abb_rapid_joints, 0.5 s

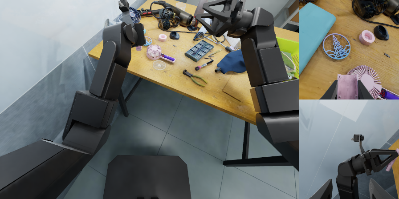R joints -40 26 17 -79 -119 8 68, 635 -140 224, 18 98 11, 49 1 -87, 42. L joints 31 1 -18 93 22 22 -63, 687 61 98, 78 -32 -54, -14 -93 35, 22. Torso joints 60. Base. Camera 217 29 409, 49 -3 -87, 1 -100 4
T_ROB_R: MoveAbsJ [-39.6,26.5,17.1,-79.1,-118.8,7.6,68.0], vmax, fine, tool0;
T_ROB_R: g_MoveTo 41.7;
T_ROB_L: MoveAbsJ [31.4,0.6,-18.4,93.2,21.7,21.6,-63.4], vmax, fine, tool0;
T_ROB_L: g_MoveTo 21.5;
Set_torso [60.0];
Set_base [0.0,0.0,0.0];

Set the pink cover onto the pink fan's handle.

T_ROB_R: MoveAbsJ [-39.0,25.1,14.8,-79.1,-116.9,7.1,69.5], vmax, fine, tool0;
T_ROB_R: g_MoveTo 41.8;
T_ROB_L: MoveAbsJ [29.6,3.4,-12.8,97.0,36.9,20.1,-52.9], vmax, fine, tool0;
T_ROB_L: g_MoveTo 0.0;
